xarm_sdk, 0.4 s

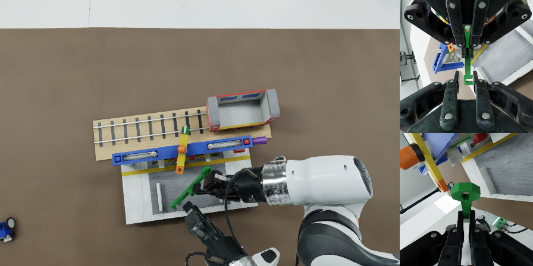R 421 9 206, -8 84 -54, -41 -52 -75, 9. L 375 25 221, 58 49 -65, -41 -52 -75, 25. Camera 454 15 873, 15 -1 -99, 0 -100 1
right.set_servo_cartesian([421.0, 8.6, 206.3, -125.6, 22.8, -9.8])
right.set_gripper_position(91)
left.set_servo_cartesian([375.4, 25.4, 221.5, -130.8, -6.0, -45.0])
left.set_gripper_position(247)

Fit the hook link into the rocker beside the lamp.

right.set_servo_cartesian([419.8, 9.8, 208.9, -125.2, 22.9, -9.4])
right.set_gripper_position(3)
left.set_servo_cartesian([380.8, 29.7, 214.8, -130.6, -6.0, -44.9])
left.set_gripper_position(249)
